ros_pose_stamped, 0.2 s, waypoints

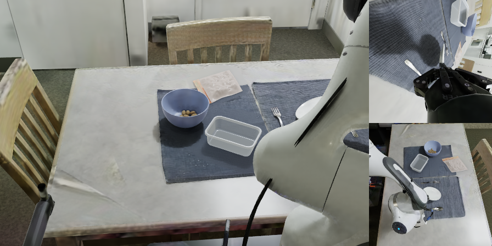R 551 -291 91, 36 61 -70, 37 60 71, 3. Camera -404 261 837, 77 -6 -64, -8 -100 0
pose: {position: {x: 0.5506, y: -0.2905, z: 0.0913}, orientation: {x: 0.251, y: 0.888, z: 0.373, w: 0.098}}
gripper: {position: 0.0034}

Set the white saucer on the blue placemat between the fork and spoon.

pose: {position: {x: 0.5543, y: -0.2933, z: 0.0542}, orientation: {x: 0.254, y: 0.888, z: 0.369, w: 0.104}}
gripper: {position: 0.0001}
